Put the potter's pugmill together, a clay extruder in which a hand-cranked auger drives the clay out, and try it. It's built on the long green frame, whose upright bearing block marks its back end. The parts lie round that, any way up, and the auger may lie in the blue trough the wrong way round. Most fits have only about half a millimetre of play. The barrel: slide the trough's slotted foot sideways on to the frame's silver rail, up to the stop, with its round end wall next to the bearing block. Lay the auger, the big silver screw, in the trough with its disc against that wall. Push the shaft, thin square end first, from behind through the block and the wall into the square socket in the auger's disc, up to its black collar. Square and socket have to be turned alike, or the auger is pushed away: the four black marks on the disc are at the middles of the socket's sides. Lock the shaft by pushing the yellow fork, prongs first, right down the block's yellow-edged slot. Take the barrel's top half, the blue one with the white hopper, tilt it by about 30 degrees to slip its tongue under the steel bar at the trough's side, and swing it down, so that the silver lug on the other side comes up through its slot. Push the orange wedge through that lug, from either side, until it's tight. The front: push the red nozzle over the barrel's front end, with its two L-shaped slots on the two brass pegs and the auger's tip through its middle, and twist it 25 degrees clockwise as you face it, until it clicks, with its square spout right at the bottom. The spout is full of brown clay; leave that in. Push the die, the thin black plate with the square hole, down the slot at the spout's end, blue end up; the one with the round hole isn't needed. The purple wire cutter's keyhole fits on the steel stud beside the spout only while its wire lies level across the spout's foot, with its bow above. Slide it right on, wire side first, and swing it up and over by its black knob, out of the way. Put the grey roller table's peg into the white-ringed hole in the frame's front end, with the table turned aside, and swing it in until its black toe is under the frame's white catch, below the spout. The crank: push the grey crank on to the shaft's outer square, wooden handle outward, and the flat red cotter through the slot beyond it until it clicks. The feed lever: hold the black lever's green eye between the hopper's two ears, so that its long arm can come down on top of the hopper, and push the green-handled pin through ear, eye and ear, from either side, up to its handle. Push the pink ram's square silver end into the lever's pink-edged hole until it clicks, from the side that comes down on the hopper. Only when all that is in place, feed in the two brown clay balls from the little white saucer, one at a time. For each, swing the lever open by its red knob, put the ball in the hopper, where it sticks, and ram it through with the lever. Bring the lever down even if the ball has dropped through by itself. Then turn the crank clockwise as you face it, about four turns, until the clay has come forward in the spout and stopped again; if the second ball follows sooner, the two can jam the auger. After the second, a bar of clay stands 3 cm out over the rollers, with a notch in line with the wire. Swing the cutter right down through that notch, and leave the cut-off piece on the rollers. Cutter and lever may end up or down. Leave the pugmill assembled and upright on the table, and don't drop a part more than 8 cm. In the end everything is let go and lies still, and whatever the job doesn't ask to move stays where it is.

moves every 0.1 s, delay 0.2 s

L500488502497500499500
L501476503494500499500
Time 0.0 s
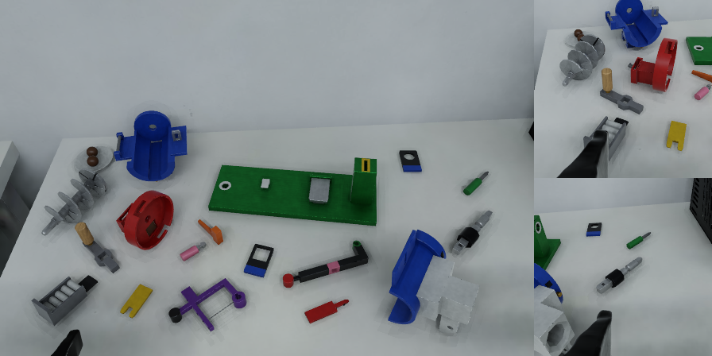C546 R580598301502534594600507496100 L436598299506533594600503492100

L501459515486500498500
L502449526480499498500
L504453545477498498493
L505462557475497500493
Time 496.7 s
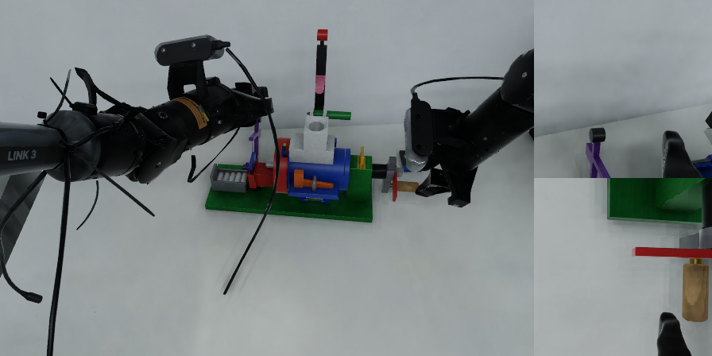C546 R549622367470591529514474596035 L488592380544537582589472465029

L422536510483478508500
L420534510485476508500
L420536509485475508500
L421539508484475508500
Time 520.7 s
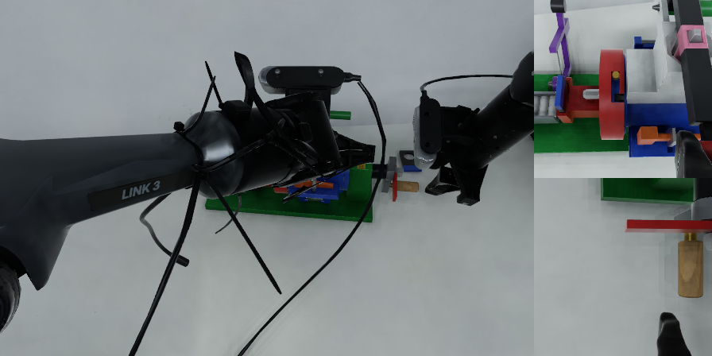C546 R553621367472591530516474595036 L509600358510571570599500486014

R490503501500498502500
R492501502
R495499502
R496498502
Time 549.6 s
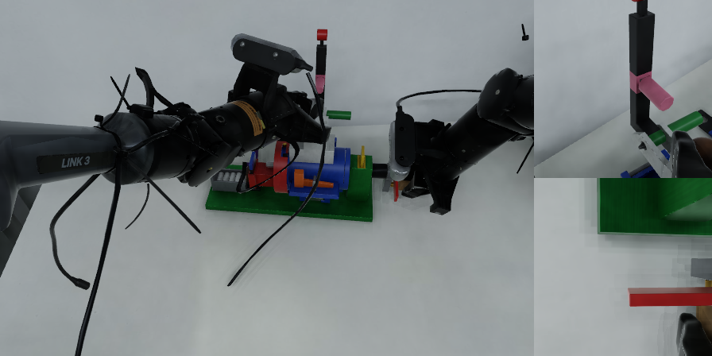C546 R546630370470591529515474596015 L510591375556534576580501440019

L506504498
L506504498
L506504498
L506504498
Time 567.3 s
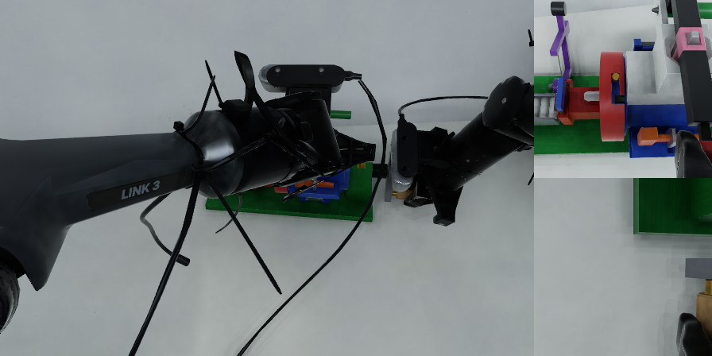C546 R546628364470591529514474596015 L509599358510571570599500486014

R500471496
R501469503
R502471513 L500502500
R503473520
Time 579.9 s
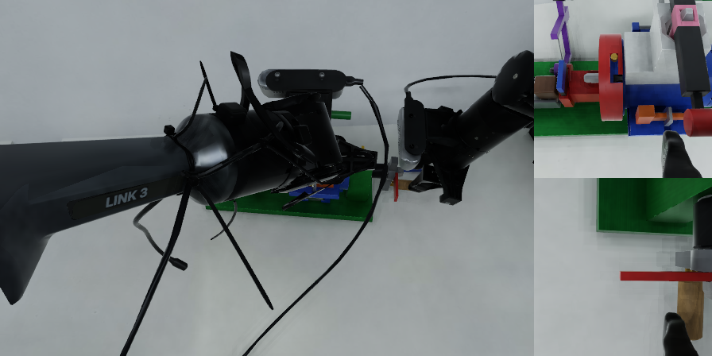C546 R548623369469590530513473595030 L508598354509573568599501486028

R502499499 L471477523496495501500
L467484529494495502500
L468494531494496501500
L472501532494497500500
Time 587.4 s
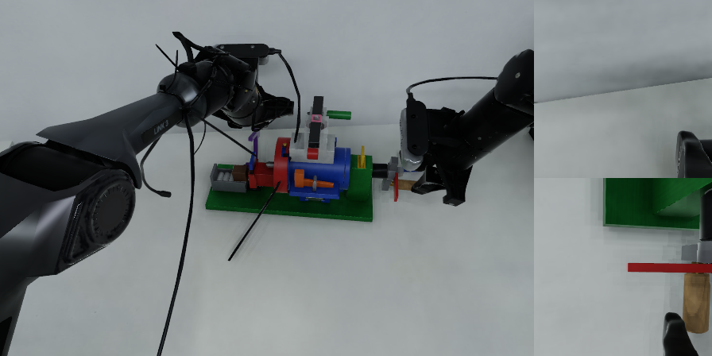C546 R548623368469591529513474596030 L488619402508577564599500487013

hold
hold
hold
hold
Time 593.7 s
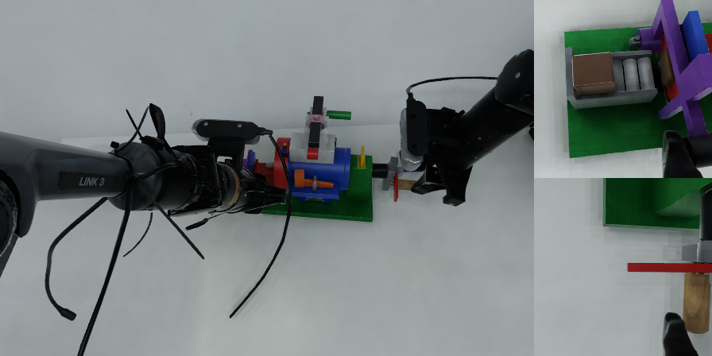C546 R548623368469591529513474596031 L486625364516577562597497477028

L491491500501497501500
L492488495
L492484488
L491484482
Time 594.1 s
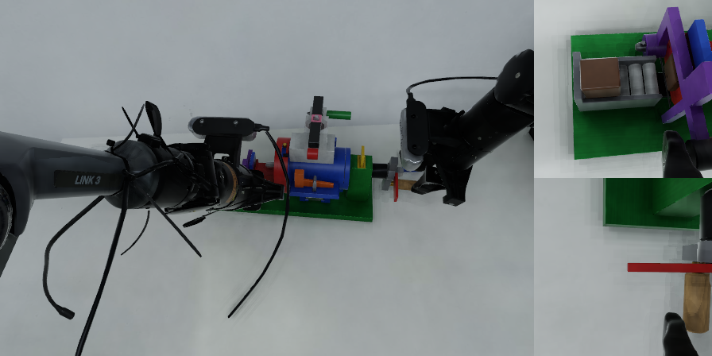C546 R548623368469591529513474596031 L485623365516576563598496479028

L492481481
L494478482
L495477483
L496477483
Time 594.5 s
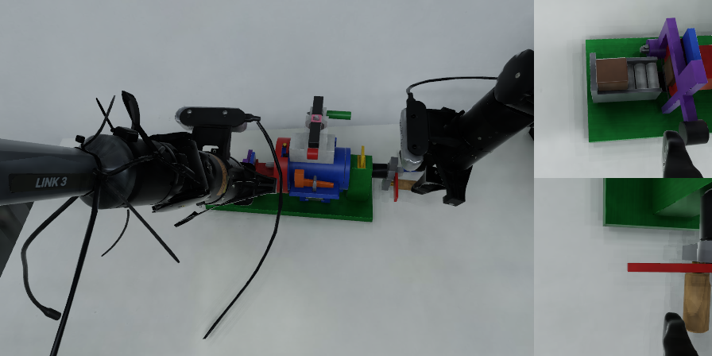C546 R548623368469591529513474596031 L483616361515575564598497481028

L497483485
L497489487
L498496491
L499501493
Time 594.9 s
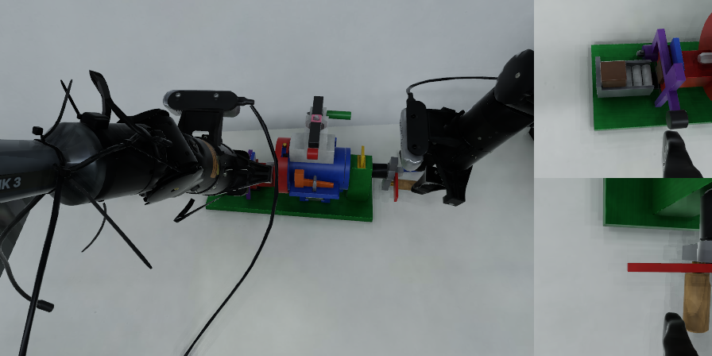C546 R548623368469591529513474596031 L482607358515575565598497481028

L500503495
L500503495
L499503495
L500503495
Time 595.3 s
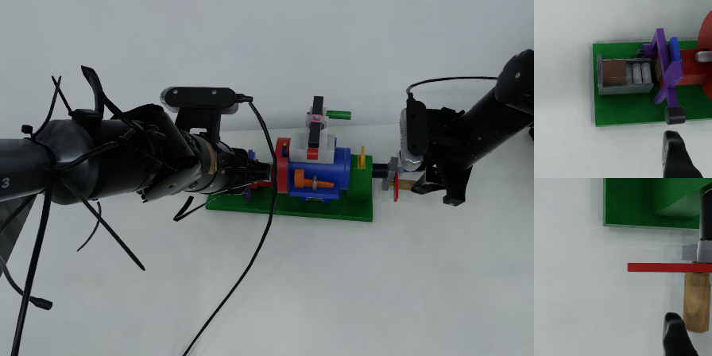C546 R548623368469591529513474596031 L481606357514575564598497481028

L500502496
L500501498
hold
hold
hold
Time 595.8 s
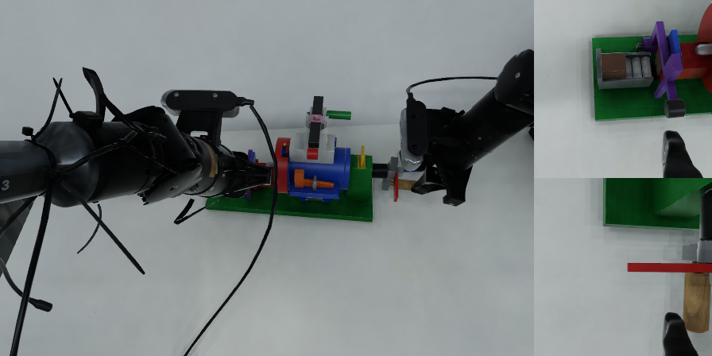C546 R548623368469591529513474596031 L481607356514576564598498481028

R503496499
R507491497
R512484495
R515480493
R516479492
R516479491
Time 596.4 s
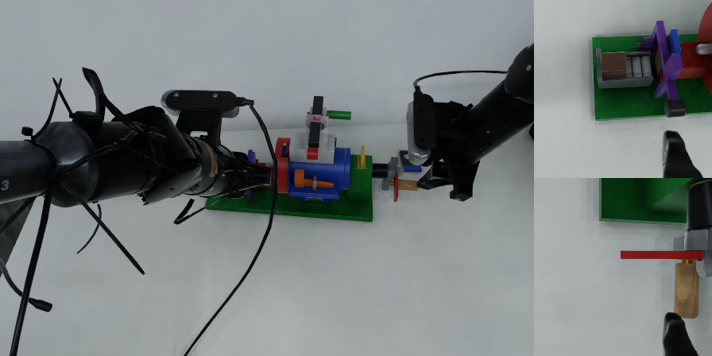C546 R551619368469590530514474595031 L481607356514576563598498481028

R513483493
R510487494
R505493497
R502497498
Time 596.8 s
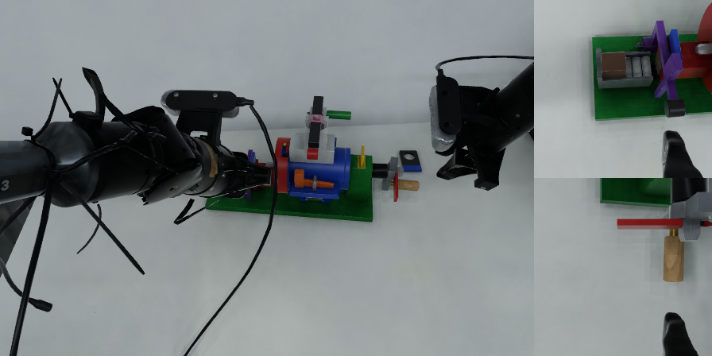C546 R555613366469591529515474595031 L481607356514576563598498481028

hold
hold
hold
hold
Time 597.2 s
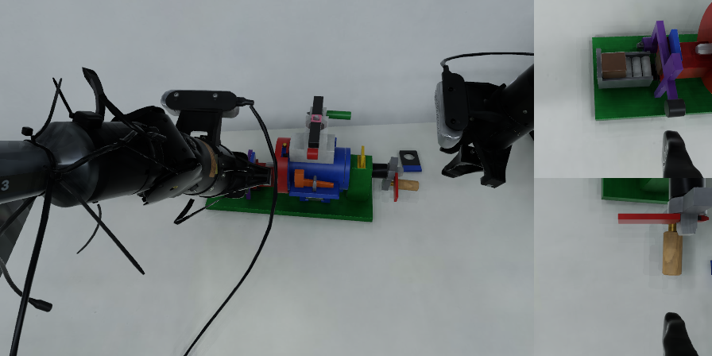C546 R556611365469591529514474596031 L481607356514576563598498481028

hold
hold
hold
hold
hold
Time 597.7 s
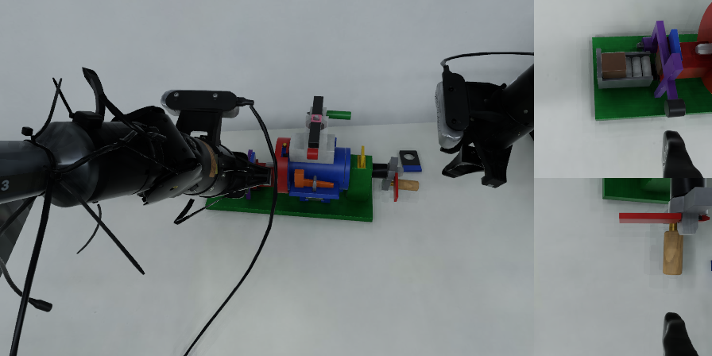C546 R556611365469591529514474596031 L481607356514576563598498481028

hold
hold
hold
hold
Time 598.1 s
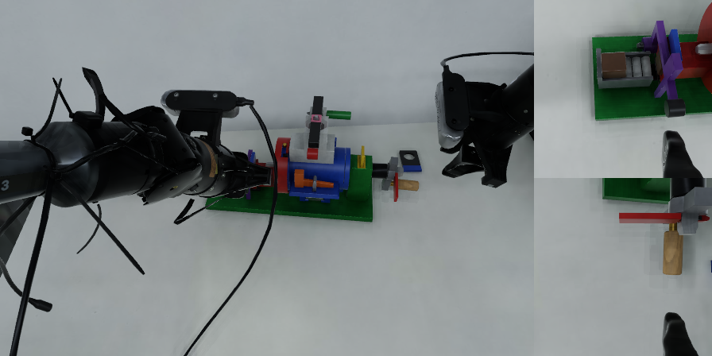C546 R556611365469591529514474596031 L481607356514576563598498481028

done
